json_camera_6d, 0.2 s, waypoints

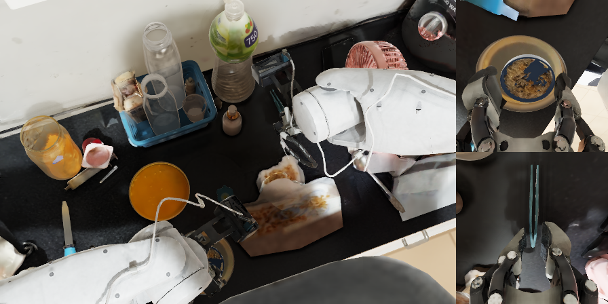R 120 -58 959, -14 2 99, 89 -43 14, 19. L -41 197 864, 16 20 97, 62 74 -26, 70. Camera 896, 0 -33 -94
{"right": {"position": [0.120, -0.058, 0.959], "rotation": [-0.426, -0.904, -0.043, 0.893, -0.428, 0.139], "gripper": 0.019}, "left": {"position": [-0.041, 0.197, 0.864], "rotation": [0.772, -0.636, 0.007, 0.615, 0.745, -0.259], "gripper": 0.070}}

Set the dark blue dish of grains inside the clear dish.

{"right": {"position": [0.120, -0.058, 0.959], "rotation": [-0.425, -0.904, -0.044, 0.893, -0.427, 0.141], "gripper": 0.002}, "left": {"position": [-0.041, 0.197, 0.864], "rotation": [0.772, -0.635, 0.010, 0.615, 0.743, -0.265], "gripper": 0.085}}
